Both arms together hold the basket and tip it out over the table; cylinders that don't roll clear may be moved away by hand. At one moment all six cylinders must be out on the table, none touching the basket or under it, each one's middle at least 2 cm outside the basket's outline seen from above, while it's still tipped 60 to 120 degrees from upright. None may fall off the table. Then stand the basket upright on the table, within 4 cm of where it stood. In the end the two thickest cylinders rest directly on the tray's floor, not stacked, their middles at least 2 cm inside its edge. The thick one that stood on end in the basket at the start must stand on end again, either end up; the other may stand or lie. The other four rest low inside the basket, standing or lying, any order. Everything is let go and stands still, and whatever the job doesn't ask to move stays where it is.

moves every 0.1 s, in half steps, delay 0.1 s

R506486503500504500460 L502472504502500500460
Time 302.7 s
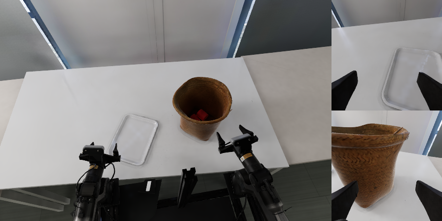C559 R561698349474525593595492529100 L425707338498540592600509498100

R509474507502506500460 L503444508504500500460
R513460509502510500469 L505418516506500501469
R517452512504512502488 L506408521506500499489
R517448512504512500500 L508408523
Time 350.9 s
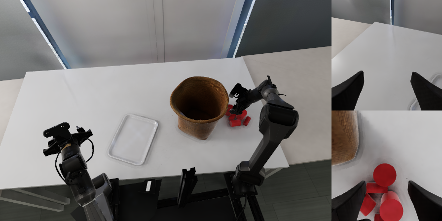C559 R582725396469593520557501582073 L397673335451550571585509552079

R498504496
hold
hold
hold
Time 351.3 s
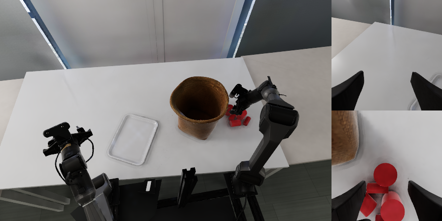C559 R582726396468593520558502581073 L397673335451550571585509552079

hold
R492520503
R483534507
R479542508
R483528509
R485522509
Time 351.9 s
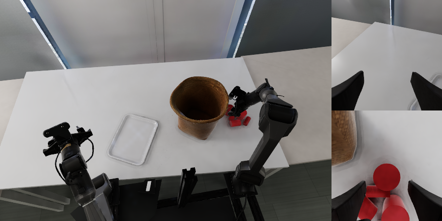C559 R581731396468593519559504581073 L397673335451550571585509552079

R485520509
R487522509
R487520509
R487518507
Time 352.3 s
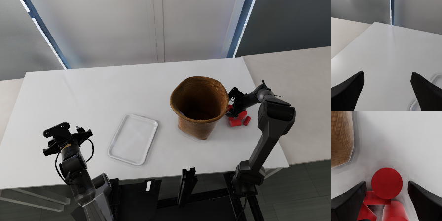C559 R579735397468593519559504581073 L397673335451550571585509552079

R487516507
R487516507
R488514505
R490508503
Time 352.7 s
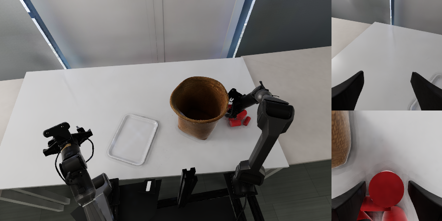C559 R578737398468593519559503581073 L397673335451550571585509552079

R492504503
R494500503
R494500501
R494498501
R494498503
R494498501
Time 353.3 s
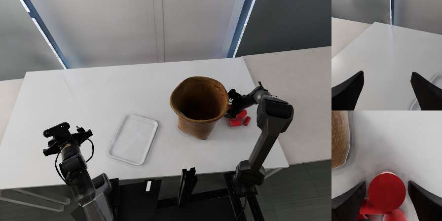C559 R578738398468593519559503581073 L397673335451550571585509552079

R496498502
hold
R500498502500500498460
R500498502500500498460
